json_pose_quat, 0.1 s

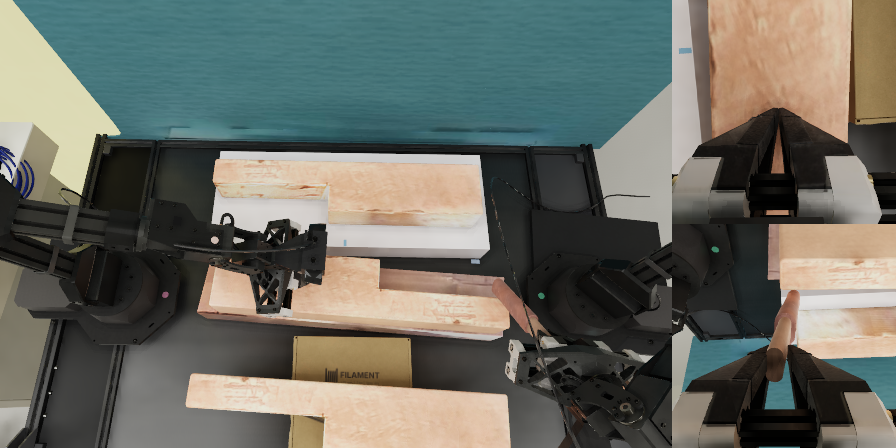R -105 -260 277, 51 -2 -86, 6 100 2, 11. L 0 87 160, -3 -48 -87, -100 4 1, 0. Camera -182 29 915, 35 1 -94, 2 -100 0
{"right": {"position": [-0.105, -0.260, 0.277], "rotation": [0.262, 0.032, 0.964, 0.001], "gripper": 0.011}, "left": {"position": [0.000, 0.087, 0.160], "rotation": [0.183, 0.670, -0.699, 0.171], "gripper": 0.000}}

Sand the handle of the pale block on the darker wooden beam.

{"right": {"position": [-0.110, -0.266, 0.270], "rotation": [0.260, 0.026, 0.965, -0.006], "gripper": 0.000}, "left": {"position": [0.000, 0.092, 0.150], "rotation": [0.171, 0.673, -0.702, 0.158]}}
